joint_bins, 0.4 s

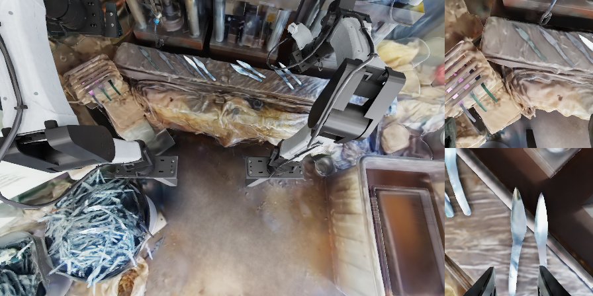R joints -16 90 72 -55 -16 -51, 341 -281 655, 35 18 -92, 60 -80 7, 32. L joints 13 76 99 -83 5 11, 273 278 831, 50 2 -87, 1 -100 -1, 98. Camera -136 -4 1216, 29 -5 -96, 0 -100 5

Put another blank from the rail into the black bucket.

109 144 143 121 129 113 84 128 128 128 128 128 128 255
